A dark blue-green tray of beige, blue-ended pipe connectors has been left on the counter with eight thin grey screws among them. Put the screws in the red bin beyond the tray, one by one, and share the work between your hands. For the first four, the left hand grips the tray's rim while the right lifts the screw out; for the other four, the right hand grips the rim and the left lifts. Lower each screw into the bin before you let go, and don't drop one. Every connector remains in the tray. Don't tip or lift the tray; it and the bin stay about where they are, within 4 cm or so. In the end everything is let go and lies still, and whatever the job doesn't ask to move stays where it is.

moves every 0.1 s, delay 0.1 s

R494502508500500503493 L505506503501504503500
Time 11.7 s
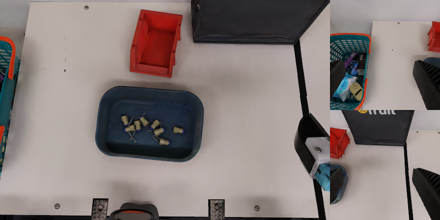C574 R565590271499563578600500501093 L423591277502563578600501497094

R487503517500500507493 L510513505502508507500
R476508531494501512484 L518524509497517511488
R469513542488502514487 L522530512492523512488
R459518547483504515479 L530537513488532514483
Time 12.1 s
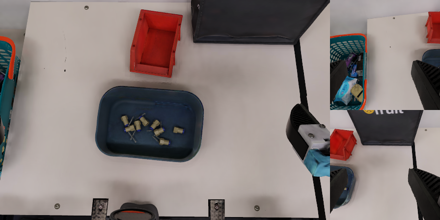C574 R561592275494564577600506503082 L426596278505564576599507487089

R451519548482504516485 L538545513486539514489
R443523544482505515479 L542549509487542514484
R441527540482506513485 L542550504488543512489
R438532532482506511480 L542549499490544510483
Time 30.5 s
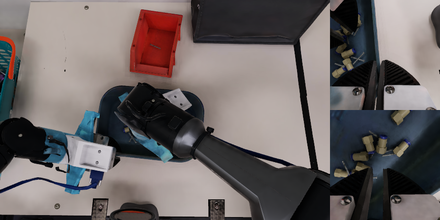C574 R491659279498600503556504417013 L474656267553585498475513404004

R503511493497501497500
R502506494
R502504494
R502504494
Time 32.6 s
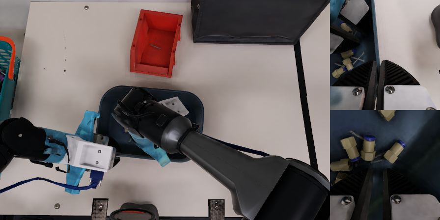C574 R492668276503600495554495416013 L474656267553585498475513404004

R517498508
R518496508
R519497507
R519496507
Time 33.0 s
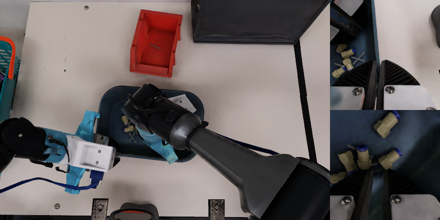C574 R496668278503600495554494416013 L474656267553585498475513404004

R519496508
R519497508
R513496506
R507494504
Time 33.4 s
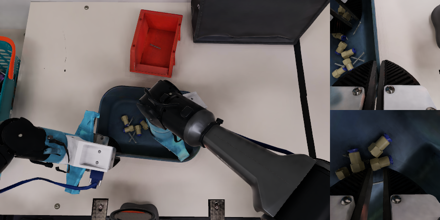C574 R502668279503600495554494416013 L474656267553585498475513404004

R503488503
R502483503
R501483501501492501512
R499483500501485501512
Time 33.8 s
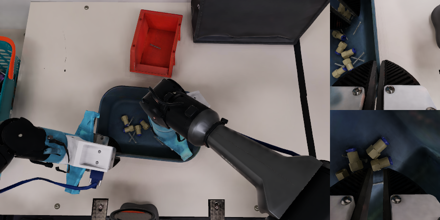C574 R504667279503600495554494416013 L474656267553585498475513404004

R497487498501472501507
R494490496502463501500
R493492495502458501500
R493492494502456501500
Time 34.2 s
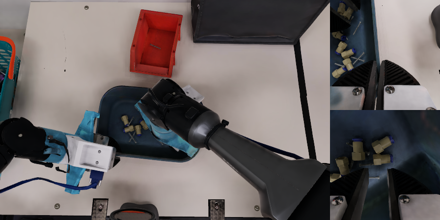C574 R503665278503600495572494431024 L474656267553585498475513404004

R494493495502457501500
R494493496503459501500
R496493496503464501500
R497494497503469501500
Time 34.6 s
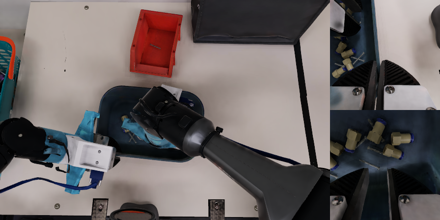C574 R501664275503600496596496472024 L474656267553585498475513404004

R498495499502476501500
R499496500502482501500
R499496501502489501500
R500496502502494501500
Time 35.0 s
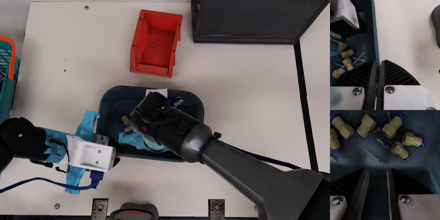C574 R500664273504600497600496501024 L474656267553585498475513404004

R500495503502497501500
R500495503
R500495503
R500495503
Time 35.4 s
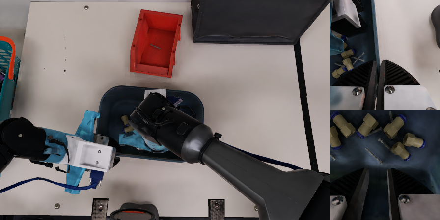C574 R500664273503600498600497504024 L474656267553585498475513404004

R500495503
R500496503
R500498502
hold
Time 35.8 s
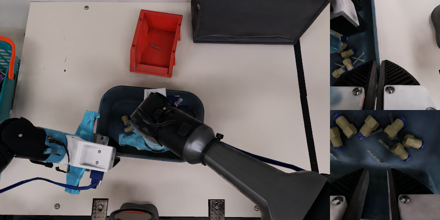C574 R500663273503600499600497505024 L474656267553585498475513404004

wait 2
R499499503500490500500
R498499505500479500500
R498503504500482500500
R497507504500490500500
